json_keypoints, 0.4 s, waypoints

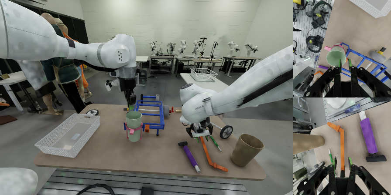R 359 -334 61, -15 -39 -91, 9 91 -41, 43. L 401 87 242, -8 -3 -100, 87 49 -9, 28. Camera -102 -27 571, 88 4 -47, 6 -100 1
{"right": {"points": [378.0, -286.4, 169.9, 356.8, -362.4, 74.1, 362.2, -305.1, 48.3]}, "left": {"points": [410.5, 90.4, 361.8, 421.5, 98.2, 240.2, 380.2, 75.0, 244.3]}}

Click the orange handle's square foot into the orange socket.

{"right": {"points": [374.6, -298.5, 144.2, 354.9, -373.9, 47.6, 360.6, -316.8, 22.3]}, "left": {"points": [409.3, 88.8, 362.1, 421.6, 98.2, 240.7, 380.0, 74.8, 244.1]}}
